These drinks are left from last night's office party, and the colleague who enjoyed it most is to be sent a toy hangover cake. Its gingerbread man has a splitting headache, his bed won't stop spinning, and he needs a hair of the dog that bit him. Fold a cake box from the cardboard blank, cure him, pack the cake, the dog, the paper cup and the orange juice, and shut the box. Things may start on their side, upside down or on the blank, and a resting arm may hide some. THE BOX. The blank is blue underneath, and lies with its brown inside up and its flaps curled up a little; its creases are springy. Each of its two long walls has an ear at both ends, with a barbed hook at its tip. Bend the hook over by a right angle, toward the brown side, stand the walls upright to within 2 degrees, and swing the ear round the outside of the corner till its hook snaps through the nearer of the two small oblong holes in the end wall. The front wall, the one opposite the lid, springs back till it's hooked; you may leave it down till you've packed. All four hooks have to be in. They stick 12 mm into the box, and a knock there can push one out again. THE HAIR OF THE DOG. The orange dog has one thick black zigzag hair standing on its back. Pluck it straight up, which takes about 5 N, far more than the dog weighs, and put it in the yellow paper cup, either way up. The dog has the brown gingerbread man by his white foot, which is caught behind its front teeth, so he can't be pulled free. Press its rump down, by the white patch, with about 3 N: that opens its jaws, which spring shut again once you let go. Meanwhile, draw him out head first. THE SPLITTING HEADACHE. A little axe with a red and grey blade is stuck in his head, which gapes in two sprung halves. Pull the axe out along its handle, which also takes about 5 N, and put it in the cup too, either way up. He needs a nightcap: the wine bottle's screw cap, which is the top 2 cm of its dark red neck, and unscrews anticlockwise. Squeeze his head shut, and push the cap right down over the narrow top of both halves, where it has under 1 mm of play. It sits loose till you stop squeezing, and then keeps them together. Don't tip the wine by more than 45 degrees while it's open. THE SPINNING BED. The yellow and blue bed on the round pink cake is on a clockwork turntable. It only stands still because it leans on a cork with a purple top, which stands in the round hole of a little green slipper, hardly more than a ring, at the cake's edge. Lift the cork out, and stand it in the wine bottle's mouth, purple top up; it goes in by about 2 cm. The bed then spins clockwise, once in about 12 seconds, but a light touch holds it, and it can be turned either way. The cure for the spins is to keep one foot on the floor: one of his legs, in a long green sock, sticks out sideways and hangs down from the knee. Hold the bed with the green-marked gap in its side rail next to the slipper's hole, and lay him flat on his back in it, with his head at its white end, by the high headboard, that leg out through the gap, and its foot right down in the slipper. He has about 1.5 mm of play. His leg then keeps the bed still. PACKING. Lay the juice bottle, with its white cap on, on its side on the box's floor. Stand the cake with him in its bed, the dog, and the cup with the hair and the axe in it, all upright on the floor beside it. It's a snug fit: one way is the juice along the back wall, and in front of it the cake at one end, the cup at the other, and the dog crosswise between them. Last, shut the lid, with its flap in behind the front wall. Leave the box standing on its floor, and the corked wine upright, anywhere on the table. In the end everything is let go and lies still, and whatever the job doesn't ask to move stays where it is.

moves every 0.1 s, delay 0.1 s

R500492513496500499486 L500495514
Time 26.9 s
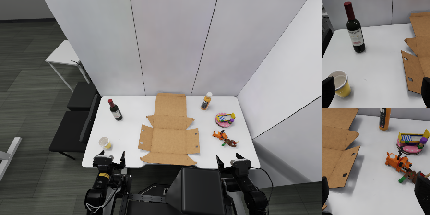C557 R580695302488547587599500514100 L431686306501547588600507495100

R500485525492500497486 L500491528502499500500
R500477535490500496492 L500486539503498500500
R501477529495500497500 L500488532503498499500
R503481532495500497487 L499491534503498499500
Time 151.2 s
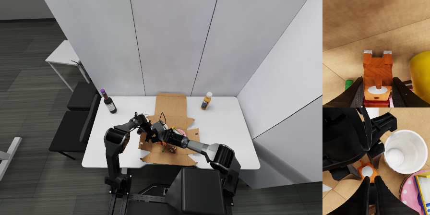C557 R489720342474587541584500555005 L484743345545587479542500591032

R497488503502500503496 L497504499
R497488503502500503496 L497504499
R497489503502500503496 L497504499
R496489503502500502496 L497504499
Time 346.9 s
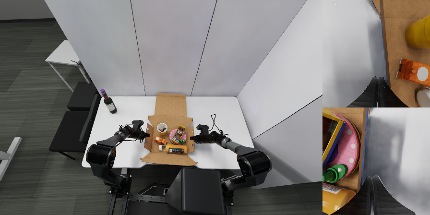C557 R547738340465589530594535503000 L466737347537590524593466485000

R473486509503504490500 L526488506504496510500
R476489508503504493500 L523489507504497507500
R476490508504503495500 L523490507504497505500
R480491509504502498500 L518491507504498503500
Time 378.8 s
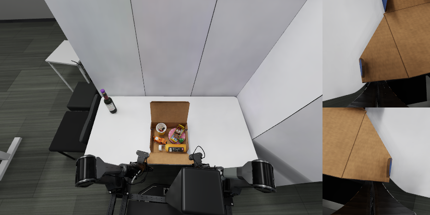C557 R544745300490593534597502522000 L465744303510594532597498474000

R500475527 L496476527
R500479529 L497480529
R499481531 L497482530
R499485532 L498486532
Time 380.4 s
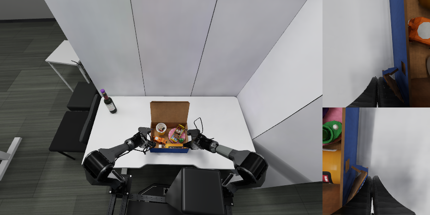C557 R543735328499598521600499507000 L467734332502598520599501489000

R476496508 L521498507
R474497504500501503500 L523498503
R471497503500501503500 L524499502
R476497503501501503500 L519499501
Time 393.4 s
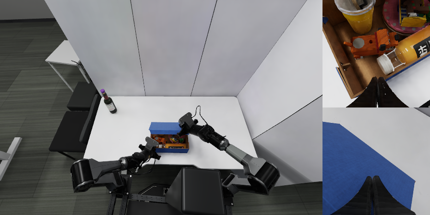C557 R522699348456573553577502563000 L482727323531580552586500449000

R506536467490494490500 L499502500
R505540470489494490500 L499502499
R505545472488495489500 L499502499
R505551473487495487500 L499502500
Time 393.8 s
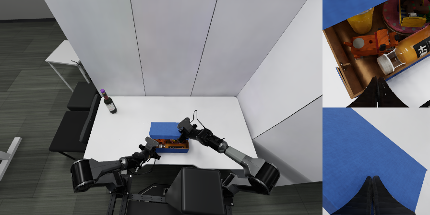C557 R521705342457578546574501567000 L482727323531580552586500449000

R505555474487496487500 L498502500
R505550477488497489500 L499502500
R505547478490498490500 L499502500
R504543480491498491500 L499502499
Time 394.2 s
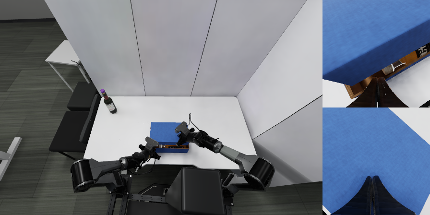C557 R520715338461583539572501569000 L482727323531580552586500449000

R504542481492498492500 L499502500
R504541481493498492500 L498502500
R505543479493498492500
R507538480492499492500
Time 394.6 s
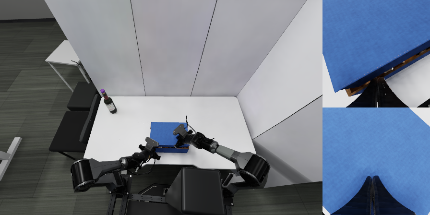C557 R518721337461584538572502570000 L482727323531580551586499448000

R509531481493499492500
R510525483493498492500 L500500488
R511523483494498492500 L500500474
R511527484494499492500 L499500477
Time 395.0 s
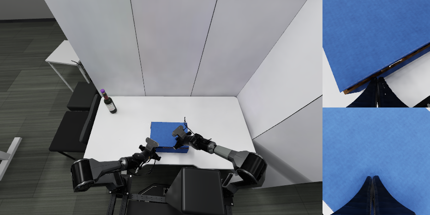C557 R518724336462585537572502569000 L482727321532580550585499447000

R511530485494499493500 L495500488
R511533486494499493500 L495500497
R511534487494499493500 L496500499
R512530487494499493500 L496501500
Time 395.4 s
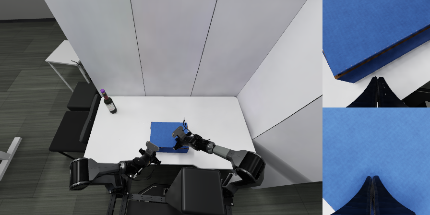C557 R517727336462585536572502569000 L483727316532580551585499447000

R512525487494499493500 L496501500
R514515488494499493500 L496501500
R516507489494499493500 L496500500
R517503490494499492500 L496500500
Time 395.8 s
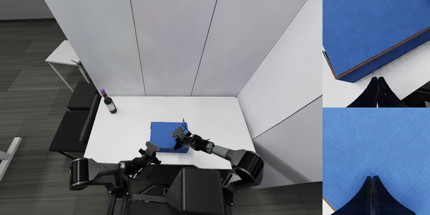C557 R517728336462585536571502570000 L483727316532580551585499448000

R515503490494500493500 L496500500
R512499493496500495500 L497500500
R509496495497500497500 L497500500
R508493497498500498500 L497500500
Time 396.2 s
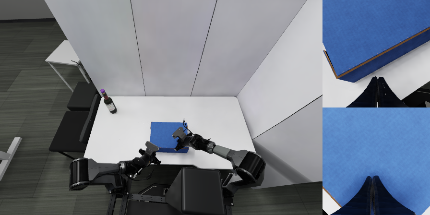C557 R520728334467588532571501570000 L482727316532580551585499448000

R506491498 L497500500
R505490499 L497500500
R504490499 L498501500
R504490499
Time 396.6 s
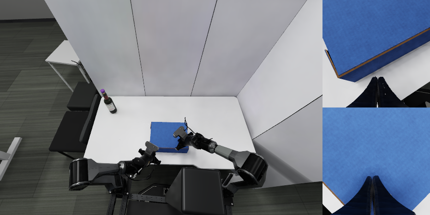C557 R521725334467589532571501570000 L482727316532580551586499448000

R504493498
R504497497
R503499497
R503499497
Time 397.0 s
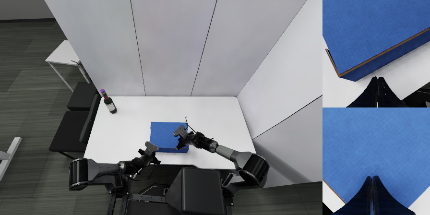C557 R522723334467589532571501570000 L482727316531580551586499449000

R503499497
R503499497
R503499497
R503499498
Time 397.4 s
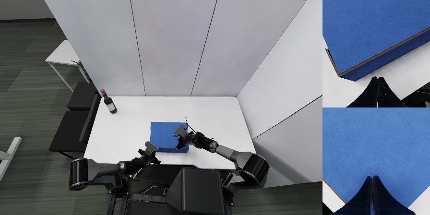C557 R522723334467589532571501570000 L482727316531580551586499449000

R502500498
hold
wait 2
R505486497499500500514 L492495500500501500517
R509472495499500499507 L484490501500501500517
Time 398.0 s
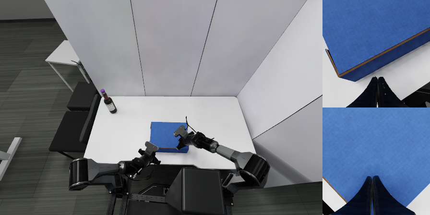C557 R522723334467589531571501570001 L482727316532580551586499448002

R512461494 L479487501500501501513
R509470495 L483491501
R520480493500500500521 L481490501499500500518
R530487491500500500521 L478487501499500500518
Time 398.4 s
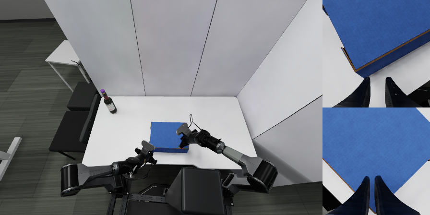C557 R525712332467589531571501570009 L476724317532580551585500448020

R534490491499500499512 L478486501500500500510
R538497489499499498524 L476485500500500500519
R537502489498499498523 L476484501500500500518
R535505489499499498513 L478485501500501500510
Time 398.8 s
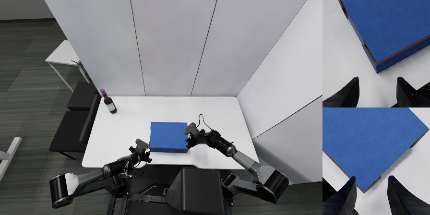C557 R536708330467589532571501570041 L468719318530580552586501449047

R523506492 L488489500
R519505493499499499523 L492488501500501498518
R517505494498499499523 L493486503501501497518
R517505493498500499512 L493486504501501497510
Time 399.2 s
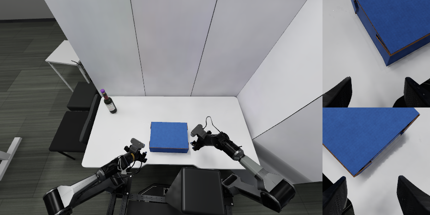C557 R544708328467589532571501570063 L462718317529582550586501449064

R515505493 L495487503502501497500
R512505494 L497488503502501498500
R511505495 L498488503502500498500
R510505495 L498488504502500498500
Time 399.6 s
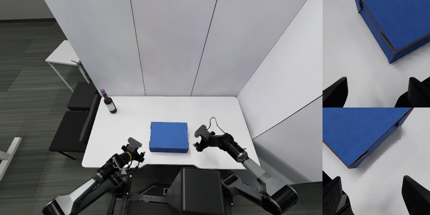C557 R548708327468589532571501570069 L459716317530582550585501448069

R510505495 L498488504502500497500
R510504494 L498488504503500497500
R507504495 L500489504503500497500
R504505496 L502490504503500497500
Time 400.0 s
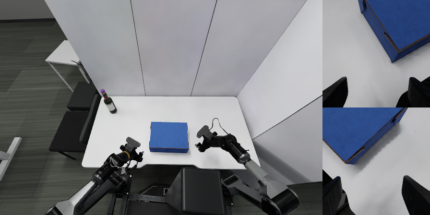C557 R551708326468589532571501570069 L457715317530582550585500448069

R502505496 L503491505502500497500
R501505497 L503491505502500498500
R501504497 L504491505503500498500
R501504497 L503492504503500498500
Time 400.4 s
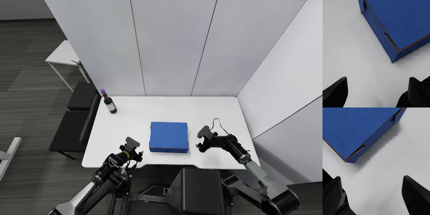C557 R552708326468589532571501570069 L457714317530582549585500448069

R501504497 L503492504502500498500
R501504497 L503492504502500498500
R501504497 L503492505503500498500
R501504497 L503492505503500498500
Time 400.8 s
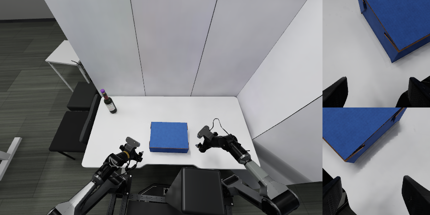C557 R552708326468589531571501570069 L457714317530582549585500448069

R500503498 L503492505503500498500
L503492505503500498500
L503492505503500498500
L503492505503500498500
L503492505503500498500
L503492505503500497500
L503493504502500498500
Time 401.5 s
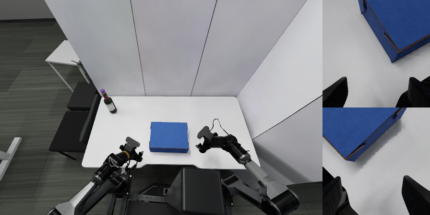C557 R552709325468590531571501570069 L457714317530582550585500448069

L503494504
L503495503
L502496503
L501497503
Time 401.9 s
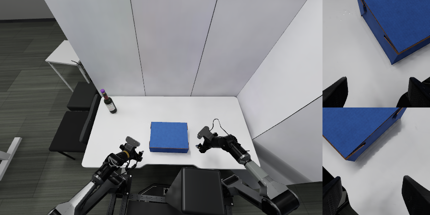C557 R552709325468590531571501570069 L457713318531581550585500448069

L502497503
L502497502
L502497502
L502497503
L501497503
L502497502
L502497502
L502497502
L502497503
L501497503
L501497503
L502497502
L502497502
L502497502
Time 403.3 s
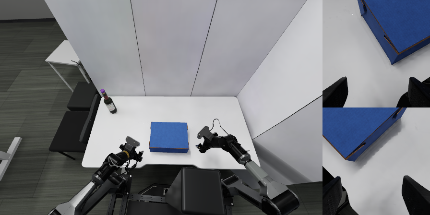C557 R552709325468590531571501570069 L457713318531581550585500448069

done
